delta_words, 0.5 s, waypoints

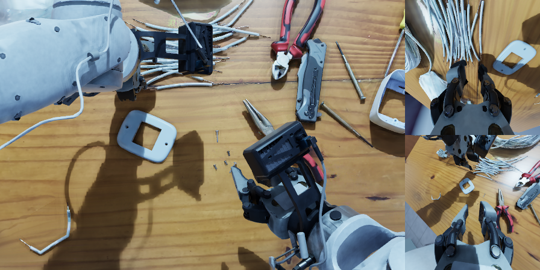R 54 765 102, -59 57 58, 79 26 55, 24. L -95 855 258, 13 98 17, 2 17 -99, 25. Camera 902, 0 98 19, 100 0 0

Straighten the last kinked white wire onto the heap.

R left 10 up 2 near 4 tipnear 2 cw 3 tipleft 1 open 1 L left 21 up 30 near 39 cw 16 tipleft 2 open 1
